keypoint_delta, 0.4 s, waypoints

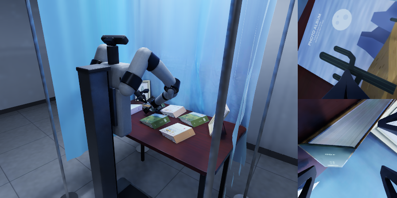R 52 575 1430, 3 44 90, -62 -70 37, 89. L -25 593 1537, 65 76 1, -29 26 -92, 0. Camera 626, 0 34 94, 100 0 0

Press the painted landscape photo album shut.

R506499496496504501492495501 L501505501502497499503497499
